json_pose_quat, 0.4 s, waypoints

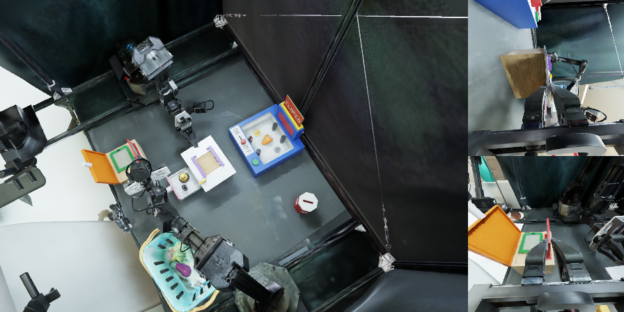R -154 134 158, 0 97 -24, 100 0 0, 5. L 43 97 95, 7 -100 0, 0 0 100, 4. Camera -33 -301 1193, 15 26 -95, 86 -50 0
{"right": {"position": [-0.154, 0.134, 0.158], "rotation": [0.436, -0.557, -0.556, -0.437], "gripper": 0.005}, "left": {"position": [0.043, 0.097, 0.095], "rotation": [0.707, 0.707, 0.027, 0.026], "gripper": 0.004}}

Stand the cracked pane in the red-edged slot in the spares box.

{"right": {"position": [-0.156, 0.129, 0.153], "rotation": [0.436, -0.556, -0.556, -0.438], "gripper": 0.000}, "left": {"position": [0.044, 0.097, 0.095], "rotation": [0.707, 0.706, 0.027, 0.027], "gripper": 0.000}}
